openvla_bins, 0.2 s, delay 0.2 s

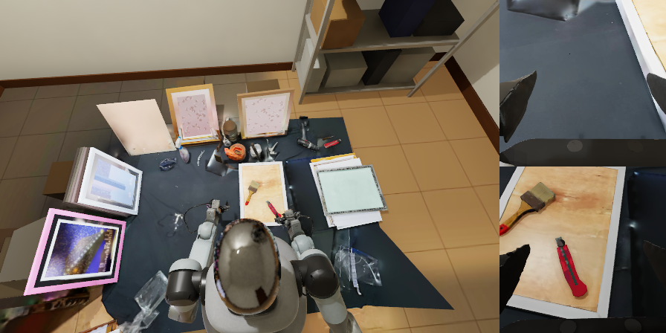R 204 258 1267, -17 -40 90, 96 -26 6, 92. L -197 222 1404, 10 -43 90, 99 12 -6, 92. Camera 1523, -1 -39 -92

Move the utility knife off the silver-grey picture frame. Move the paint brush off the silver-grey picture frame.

122 131 150 103 132 112 255 162 119 131 106 132 137 255
